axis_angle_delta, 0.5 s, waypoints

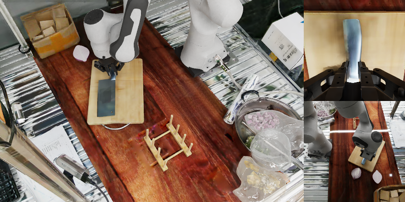R 384 -95 54, -8 3 -100, -89 45 8, 15. Camera 578 556 1000, -25 -41 -88, -87 49 2

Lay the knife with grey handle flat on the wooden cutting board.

position: 0.3 -0.3 -1.4; rotation: -0.43 -0.90 -0.05 7.0; gripper: 0.5
